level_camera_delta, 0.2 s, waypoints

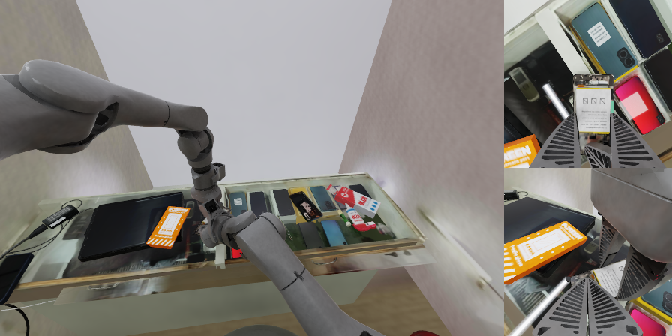R -179 615 453, -49 68 54, 74 -1 67, 0. L -157 617 499, 0 100 0, 90 0 -44, 56. Base. Camera 640, -1 61 80, 100 1 0

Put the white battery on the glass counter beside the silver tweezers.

R502505497498500499500 L502492498499500500496 B500500500
